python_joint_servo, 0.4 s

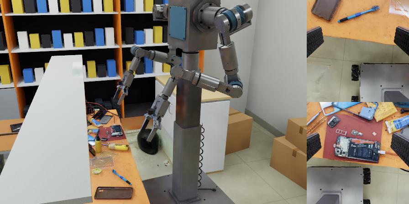R joints 92 -96 -96 -104 -8 79 4, 397 -228 209, 47 -1 -88, 0 -100 1, 93. L joints -69 -94 124 -125 27 83 -25, 394 303 208, 47 -1 -88, 1 -100 1, 92. Torso joints 302. Base. Camera 826 1518 863, -34 -87 -34, -93 37 0
right.servo_j([1.612, -1.675, -1.677, -1.813, -0.148, 1.378, 0.076])
right.gripper.move(0.093)
left.servo_j([-1.197, -1.640, 2.156, -2.181, 0.472, 1.440, -0.438])
left.gripper.move(0.092)
torso.move(0.302)
base.move(0.000, 0.000, 0.000)

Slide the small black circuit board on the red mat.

base.move(0.016, 0.005, 0.000)
